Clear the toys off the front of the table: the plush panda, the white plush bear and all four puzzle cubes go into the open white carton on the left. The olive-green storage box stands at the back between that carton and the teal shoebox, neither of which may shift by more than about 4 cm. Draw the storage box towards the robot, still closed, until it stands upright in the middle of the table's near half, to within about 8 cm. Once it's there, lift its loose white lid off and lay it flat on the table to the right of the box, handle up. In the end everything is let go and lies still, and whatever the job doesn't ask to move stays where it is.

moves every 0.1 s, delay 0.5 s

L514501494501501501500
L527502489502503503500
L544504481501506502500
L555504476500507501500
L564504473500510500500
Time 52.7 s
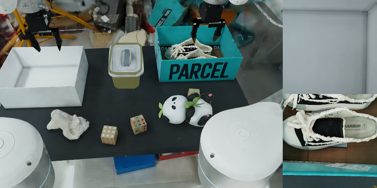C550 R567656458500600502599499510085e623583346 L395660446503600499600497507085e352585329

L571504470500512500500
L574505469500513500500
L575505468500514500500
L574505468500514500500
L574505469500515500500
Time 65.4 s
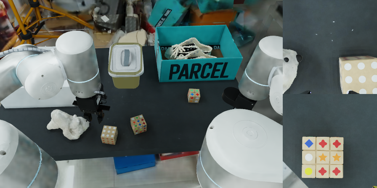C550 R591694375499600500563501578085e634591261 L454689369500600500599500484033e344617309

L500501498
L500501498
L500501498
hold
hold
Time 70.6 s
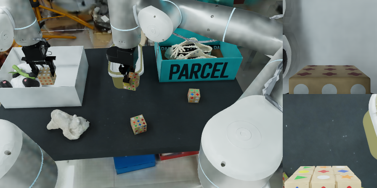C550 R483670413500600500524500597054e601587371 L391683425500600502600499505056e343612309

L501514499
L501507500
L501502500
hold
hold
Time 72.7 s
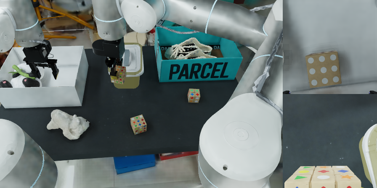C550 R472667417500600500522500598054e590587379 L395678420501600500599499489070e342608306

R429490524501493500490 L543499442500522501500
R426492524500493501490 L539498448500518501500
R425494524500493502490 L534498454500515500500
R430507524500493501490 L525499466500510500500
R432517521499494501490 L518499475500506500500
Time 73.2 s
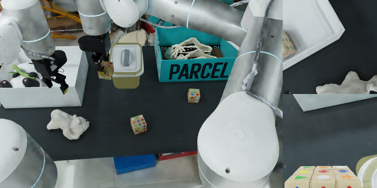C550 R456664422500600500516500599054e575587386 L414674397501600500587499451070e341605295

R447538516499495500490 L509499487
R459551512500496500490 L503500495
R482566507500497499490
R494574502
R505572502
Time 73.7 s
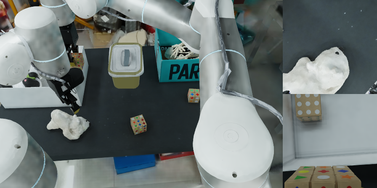C550 R422664434500600500502500600054e542593393 L430674376501600500572499431070e341604289

R507565500500499497490
R504547499
R504534500
R501521500
R501515500
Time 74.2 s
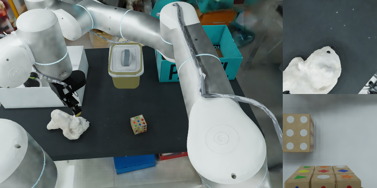C550 R407691438498600500496500600054e524600392 L432673374501600500571499430070e341604288

R500508499
R500504499
hold
hold
R499501500500500500515
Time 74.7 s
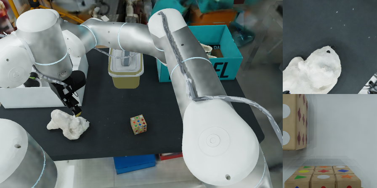C550 R409709438500600500495500600054e519604391 L432673374501600500571500429070e341604288

R499500500500500500515
R500489500500500500513 L510503501500501500500
R500477499 L520507502500502500500
R499453500 L539514504499508500500
R500437500 L553519505499511500500
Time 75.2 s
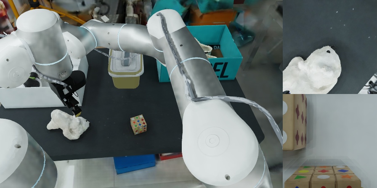C550 R409710438500600500495500600054e519604391 L432673374501600500571500430070e341604289

R508428500 L563522506499515500500
R519428499500501502500 L567524506499518500500
R539439498 L568525506499518500500
R551449497501501502500 L568525505499517500500
R565467495 L560522505499514500500
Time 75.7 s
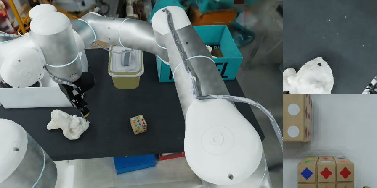C550 R410700438502600500495501600067e523601392 L441677375500600500568500426070e342605300

R571479494501501500500 L552520505499511500500
R577492493 L538515504500507501500
R577498492500501499500 L528512503500504501500
R577504492 L516506502
R576508491500502500500 L506503502
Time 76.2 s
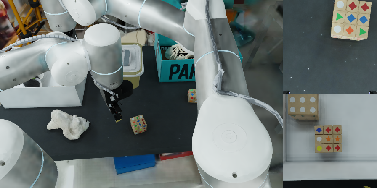C550 R426671437500600499496501600067e544593392 L473688379501600500545500411070e354609337

R577511491 L501501501
R577513490
R576513490500502499500
R576513490
R575513491500502499500
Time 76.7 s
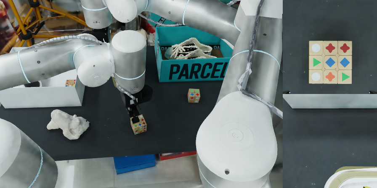C550 R462667434499600500498500600067e577587385 L487693380500600500537500407070e365611353

R575513491499503500500
R575513491499503500500
R576514492500503500500
R575516491
R574517491500503500500
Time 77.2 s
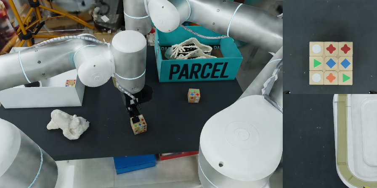C550 R498673431500600500500500600067e605586367 L487693380500600500537500407070e366611354

R574519491499503499500
R573521491499503500500
R564523492500503500500
R557525493500504500500
R536524494
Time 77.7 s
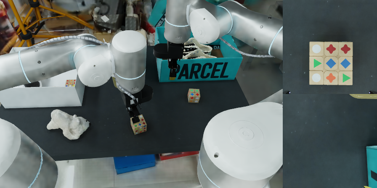C550 R534679429499600500501500600067e625588345 L487693380500600500537500407070e366611354

R522523496
R508514498
R503506499
hold
hold
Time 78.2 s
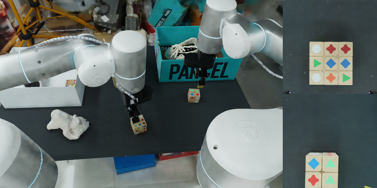C550 R564689426500600500504500600067e635592326 L487693380500600500537500407070e366611354

hold
R494507501500500500507 L507506503500500500510
R487515502500500500507 L514513506500500500510
R483521500 L516519506499501500506
R483522500 L514521505
R489523500 L507524503
R493524499 L503525501
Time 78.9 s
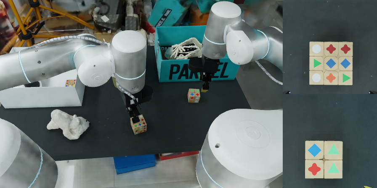C550 R568694425500600500505500600069e635596324 L488694380500600500537500407072e366611354

R498524498 L499524499
R499523498 L498522498
R500517499 L498517499
R500513499 L498513499
R500506500 L499506500
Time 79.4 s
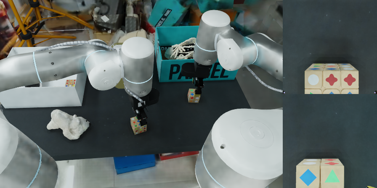C550 R561703426500600501505499600074e634601329 L494702383501600500536499407079e372612360

R500503499 L499502499
hold
hold
R499500500500501500460 L500500500500500500460
R499500500500501500460 L500500500500500500460
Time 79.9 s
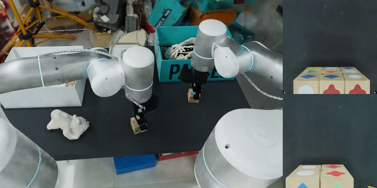C550 R561712426500600500505500600074e634605330 L494711383501600499537499407079e374613361

R500500500500500500460 L500500500500500500460
R500500500500500500460 L500500500500500500460
R500500500500500500460 L500500500500500500460
R500500500500500500460 L500500500500500500460
R500492500 L499491501
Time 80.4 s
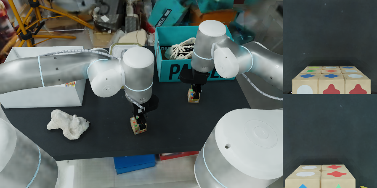C550 R561712426500600500506500600055e634606330 L494711383501600499537499407061e374613361

R500483500 L498481501500499500490
R491467501 L483469508501495500490
R483456502 L467463515501491500490
R468452505 L451461523501486499490
R457453506501498500490 L443460527501484499490
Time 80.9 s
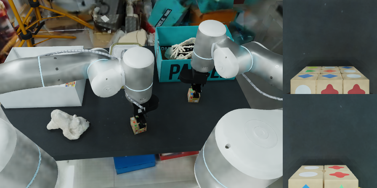C550 R561712426500600500506500600049e634605330 L494711383500600499537499407055e373613360

R448458506501496500490 L437461528501481499490
R444462507501497500490 L437460529501479499490
R442467506 L436461529501478500490
R441469506501496500490 L436461530502477500490
R441472506501496500490 L436461530502476500490
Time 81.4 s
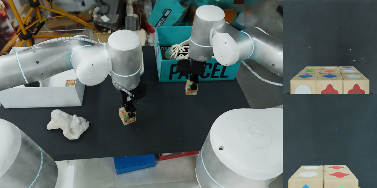C550 R554696426500600499507501600049e632597333 L479696388499600499549499413055e363610350

R441473506 L435462530501476500490
R440475506500497500490 L433464531501476500490
R439476507500497500490 L432466531501475500490
R439478507 L430473531501476500490
R439479507501498501490 L428479531501478500490
